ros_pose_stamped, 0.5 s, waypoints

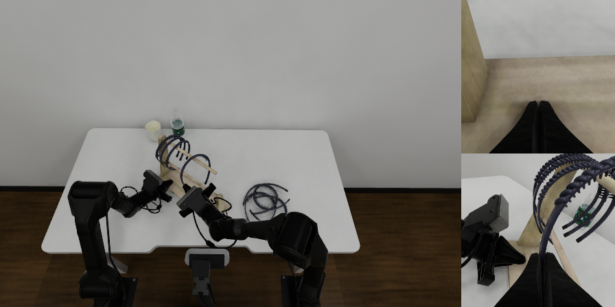R 304 82 180, 77 57 -29, 64 -73 24, 2. L 413 184 21, 71 -54 -45, -61 -79 0, 0. Camera -104 -50 982, 57 -2 -82, -1 -100 2
right_pose: {position: {x: 0.3039, y: 0.0818, z: 0.1799}, orientation: {x: -0.723, y: -0.349, z: -0.585, w: 0.115}}
right_gripper: {position: 0.0025}
left_pose: {position: {x: 0.4125, y: 0.1841, z: 0.0211}, orientation: {x: 0.807, y: -0.275, z: 0.496, w: 0.166}}
left_gripper: {position: 0.0000}

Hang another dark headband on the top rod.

right_pose: {position: {x: 0.3498, y: 0.1304, z: 0.1629}, orientation: {x: -0.706, y: -0.347, z: -0.601, w: 0.144}}
right_gripper: {position: 0.0000}
left_pose: {position: {x: 0.4067, y: 0.1880, z: 0.0118}, orientation: {x: 0.818, y: -0.272, z: 0.480, w: 0.162}}
